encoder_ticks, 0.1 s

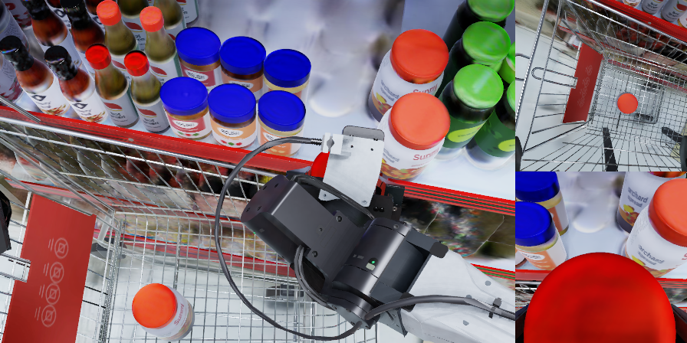R joints 43 74 53 -41 45 51, 289 -121 162, 72 -29 -63, -34 -94 4, 80. L joints 13 78 97 -84 7 11, 274 276 292, 44 -2 -90, 1 -100 2, 98. Camera 58 26 802, 38 -7 -92, -19 -98 0
2541,2893,2646,1576,2562,2629,80,2200,2931,3155,1089,2126,2177,98

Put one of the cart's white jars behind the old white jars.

2541,2885,2662,1592,2597,2627,55,2200,2931,3155,1089,2126,2177,98
